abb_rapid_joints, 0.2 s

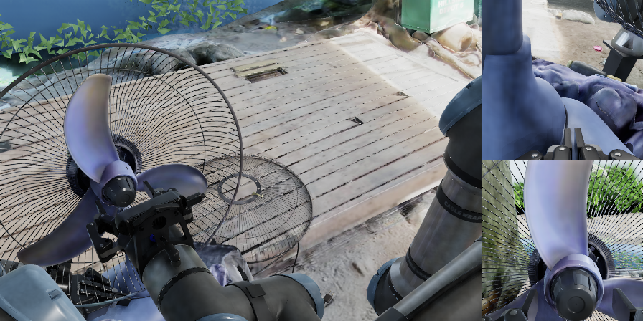R joints -3 -85 -117 -44 7 66, 421 60 547, 99 0 -11, 0 -100 0, 73. L joints -80 -116 -102 -99 44 132, 476 98 208, -38 -80 -47, -93 32 21, 7. Camera -86 167 1065, 62 -39 -67, -53 -84 0
T_ROB_R: MoveAbsJ [-2.9,-84.8,-117.4,-44.1,7.1,66.0], vmax, fine, tool0;
T_ROB_R: g_MoveTo 73.3;
T_ROB_L: MoveAbsJ [-80.2,-115.7,-102.0,-99.3,43.7,132.1], vmax, fine, tool0;
T_ROB_L: g_MoveTo 6.6;

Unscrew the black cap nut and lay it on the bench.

T_ROB_R: MoveAbsJ [-2.9,-84.9,-117.5,-43.2,7.1,65.4], vmax, fine, tool0;
T_ROB_R: g_MoveTo 32.2;
T_ROB_L: g_MoveTo 6.3;
